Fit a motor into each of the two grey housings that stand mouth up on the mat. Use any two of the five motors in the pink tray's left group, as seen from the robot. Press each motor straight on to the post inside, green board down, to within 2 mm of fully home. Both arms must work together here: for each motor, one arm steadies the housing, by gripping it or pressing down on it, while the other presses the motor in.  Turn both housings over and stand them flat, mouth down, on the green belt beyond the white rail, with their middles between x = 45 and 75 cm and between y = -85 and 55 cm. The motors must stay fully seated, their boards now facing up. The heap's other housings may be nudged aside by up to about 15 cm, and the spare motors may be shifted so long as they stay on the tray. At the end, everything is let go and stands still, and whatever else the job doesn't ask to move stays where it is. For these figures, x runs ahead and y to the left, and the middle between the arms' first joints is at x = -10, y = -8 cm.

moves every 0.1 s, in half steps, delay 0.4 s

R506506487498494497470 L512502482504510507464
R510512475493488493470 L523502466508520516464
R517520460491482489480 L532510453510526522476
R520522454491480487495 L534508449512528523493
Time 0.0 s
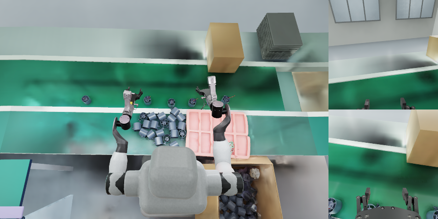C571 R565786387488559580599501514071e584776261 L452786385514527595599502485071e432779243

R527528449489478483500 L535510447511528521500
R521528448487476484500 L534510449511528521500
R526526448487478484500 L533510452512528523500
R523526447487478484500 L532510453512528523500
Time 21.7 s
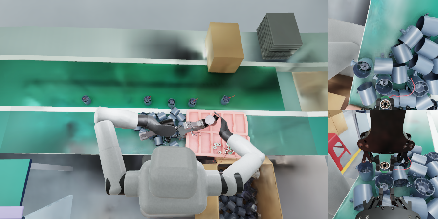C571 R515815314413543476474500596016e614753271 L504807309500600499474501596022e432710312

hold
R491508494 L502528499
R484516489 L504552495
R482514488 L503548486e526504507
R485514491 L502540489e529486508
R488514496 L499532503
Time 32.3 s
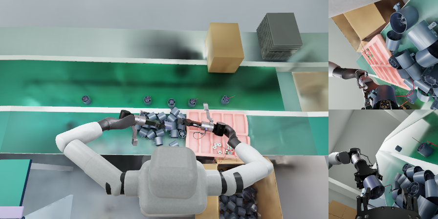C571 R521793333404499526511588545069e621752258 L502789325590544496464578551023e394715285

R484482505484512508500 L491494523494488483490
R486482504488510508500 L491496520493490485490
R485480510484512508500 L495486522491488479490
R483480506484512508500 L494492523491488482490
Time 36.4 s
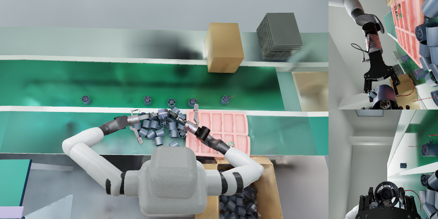C571 R503783344416500554500600500053e614760256 L497783341598500521495597525023e395728283

hold
hold
hold
hold
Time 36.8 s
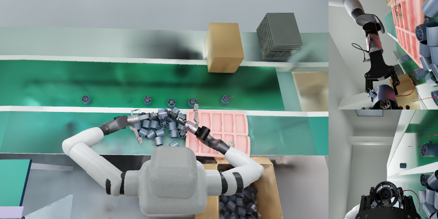C571 R503783344416500554500600500053e614760256 L497783341598500521495597525023e395728283

L500502500500500500514
L500502500500500500506
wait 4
L475500495
L449500488
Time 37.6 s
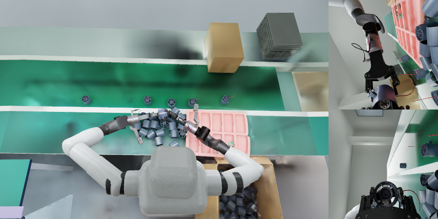C571 R502783344416500554500600500053e614760256 L497783341598500521495597525028e394728282

R522502507 L436504489
R542502513502500496490 L437504491
R557506525507498481490 L440504489501498502508
R559508533511496469490 L444502484500500500508
R550508551515496464490 L470508469494504502505
R536512563515494464490 L493514457488508500500
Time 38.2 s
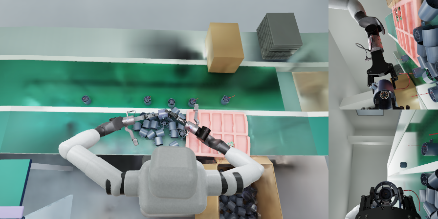C571 R505783344416500554501600501053e616758256 L487783338598499521495597525027e392726278

R530514569515494464490 L516514451487510499500
R528514570516494466490 L527516454489508498500e500514493
R526514566516494466490 L533516452487510499500e501516494
R527514568513494465490e483498540 L536512456487510499500
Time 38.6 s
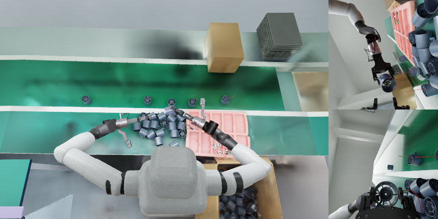C571 R515786353415516551524597509053e620752260 L480784332598500518496597522034e389725275

R526514566513494465490e480500539 L537510457489510498500
R527510571514496467490 L537512454488510496500
R526512569514496467490 L539516458486510497500
R526514566516494466490 L545518463487510499500
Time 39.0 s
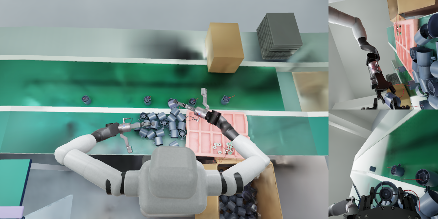C571 R521791365420534549548585521053e618750269 L486788323599501512497599514034e390727274

R526514566515494464490 L552516478487512499500
R526512566513494465490 L555516489486512497500
R525512567514494467490 L532510498494506499500
R525514567514494467490 L511504498
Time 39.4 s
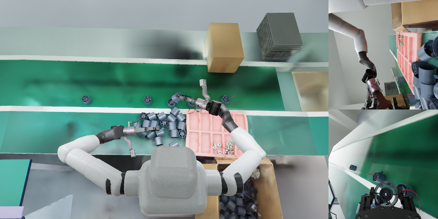C571 R527795379428548551567567531053e613749277 L494791316600501505499600506034e392730277

R524518566513494465490
R522520564513494465490
R516532558513494465490
R512542552513494465490
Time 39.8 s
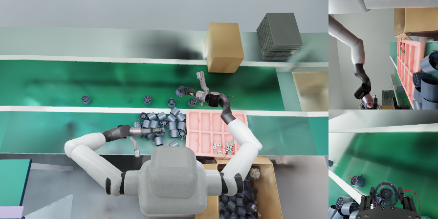C571 R533799392440559553580545540053e608746287 L501793314600500500500600500034e396733281

R504552543513494465490
R501556535513496468490e446510523
R498536518507498481490e464512511
R497534507502500492490
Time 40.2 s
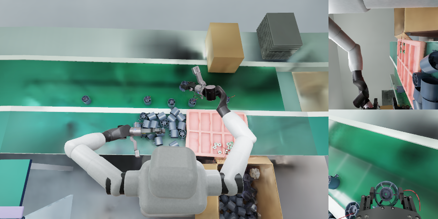C571 R537808405456569558586515548053e599743296 L501793314600500500500600500034e396733281

R503538508
R500542504501498497490
R499532503
R501526502
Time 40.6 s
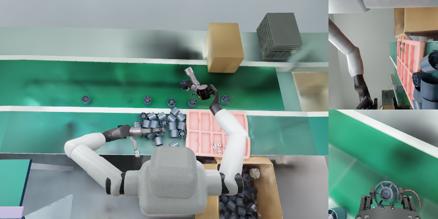C571 R537816410464570561587502550053e591745299 L501793314600500500500600500034e396733281

R500522500
R502520499
R502518499
R502512499
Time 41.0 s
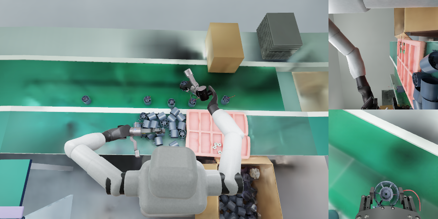C571 R537821410464570561586501551053e588746300 L501793314600500500500600500034e396733281

R499514498
R499514498
R499516498
R502510499
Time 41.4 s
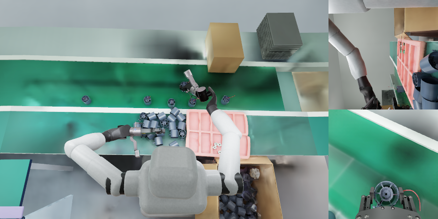C571 R537824410464571561586501550053e585747300 L501793314600500500500600500034e396733281

R502510496
R503510493
R503510493
R503510493
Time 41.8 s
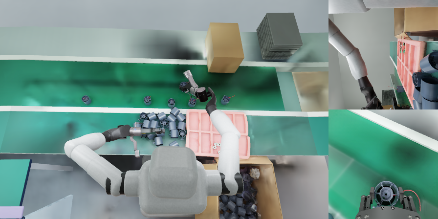C571 R537825411463570562586501550053e584747300 L501793314600500500500600500034e396733281

R503510493
R503510493
R501510494
R501508494
R503510493
R503510493
R503510493
R503510493
R503506493498500497518
R503502493498500497518
R505484490499500498516
R506460494500500500505
R510436482
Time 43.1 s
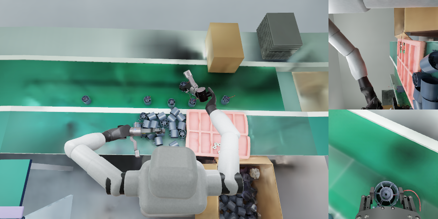C571 R537826410464570561586500550059e585747300 L501793314600500500500600500034e396733281

R515418471
R525420446500492496500
R530432421493484490500
R531450423492484488460
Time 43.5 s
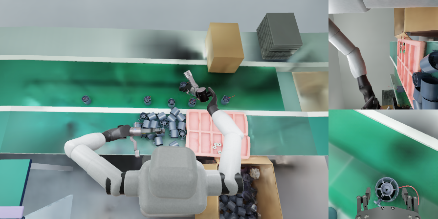C571 R538820407465572560586500550069e592745298 L501793314600500500500600500034e396733281

R530460435495484489460e554478465
R527470439495484489472e546480468
R518480465497492495491
R521488463496492493500
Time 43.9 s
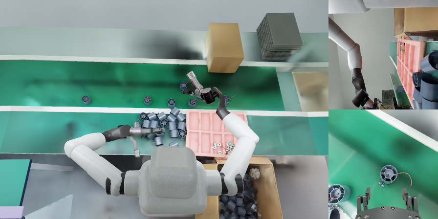C571 R544807394465576554582497557058e607741291 L501793314600500500500600500034e396733281

R528490448493486490500
R537490440495484489500
R525490465497490492500
R527498464497492492500
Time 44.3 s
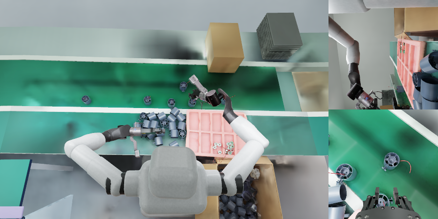C571 R548804383465581548576495564031e615736286 L501793314600500500500600500034e396733281

R532500451495488492500
R542506440492484488500
R527500464496490491500
R525500465497492492500
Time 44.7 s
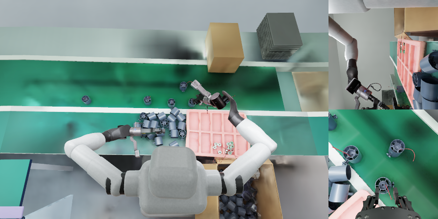C571 R554803373466584542570492571031e621732281 L501793314600500500500600500034e396733281

R532502451495486492500
R542506440492486488500
R525500465497492492500
R524500463496490493500
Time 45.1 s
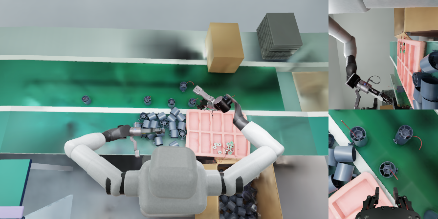C571 R561804363469588535563491577031e626727276 L501793314600500500500600500034e396733281

R532504451493486490500
R541506442494486487500
R524500463496490493500
R524500463496490493500
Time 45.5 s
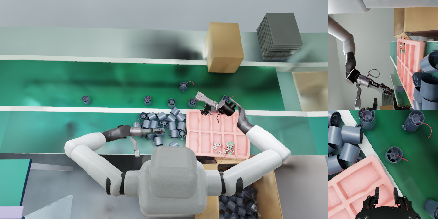C571 R568806352473592527554491584031e630723271 L501793314600500500500600500034e396733281

R532502453496486491500
R540506441493486490500
R524502463496492493500
R524502463496492493500
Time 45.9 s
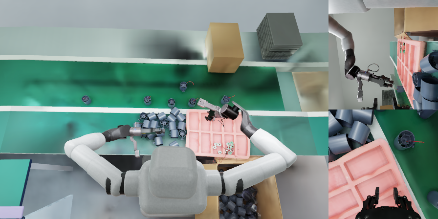C571 R575808342477595521546491589031e633719266 L501793314600500500500600500034e396733281

R532504451495486492500
R540506441492484488500
R524502463496492493500
R518506462497492495500
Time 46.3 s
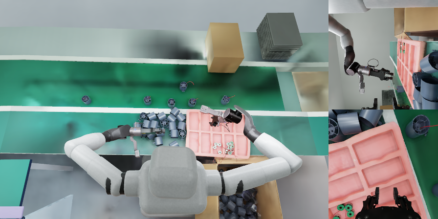C571 R580809334481597516539492592031e634717261 L501793314600500500500600500034e396733281

R526512448495486492500
R530518435492484488500
R517510460496492493500
R511516457494492494500
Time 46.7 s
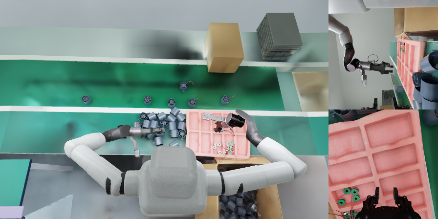C571 R586810325486598512530493595031e636714255 L501793314600500500500600500034e396733281

R515524445493486490500
R517530434491484489500
R509520459494490494500
R506518465495494496500
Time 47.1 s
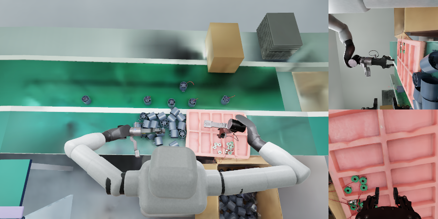C571 R591813315492599507522495597031e637712251 L501793314600500500500600500034e396733281

R506518465497494495500
R508518464497494495500
R504514473498494497500
R502516484
